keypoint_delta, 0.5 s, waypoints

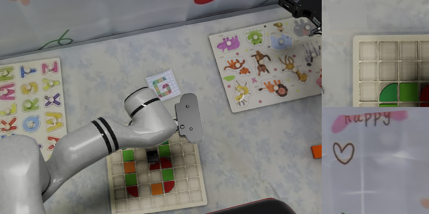R 283 737 475, -46 24 85, 88 2 47, 64. L -23 942 173, -1 100 1, 13 1 -99, 31. Camera 976, 0 96 28, 100 0 0

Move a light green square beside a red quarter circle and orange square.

L498502521500501505501501496
